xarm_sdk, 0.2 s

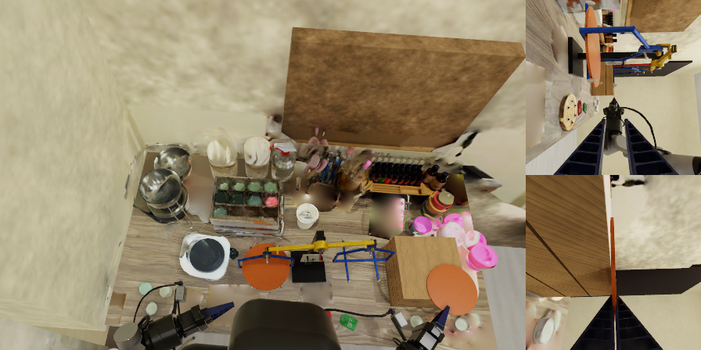R 272 -531 127, 82 -57 0, 0 0 100, 4. L 236 92 132, 51 -86 0, 0 0 100, 25. Camera 31 14 1301, 48 1 -88, 7 -100 2
right.set_servo_cartesian([271.8, -530.9, 127.1, 89.9, 0.0, 54.9])
right.set_gripper_position(33)
left.set_servo_cartesian([235.6, 92.1, 131.9, 90.1, -0.1, 30.7])
left.set_gripper_position(204)

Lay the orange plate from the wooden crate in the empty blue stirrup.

right.set_servo_cartesian([272.5, -531.9, 140.0, 90.0, -0.3, 54.9])
right.set_gripper_position(0)
left.set_servo_cartesian([235.6, 92.1, 131.8, 90.1, -0.2, 30.8])
left.set_gripper_position(208)
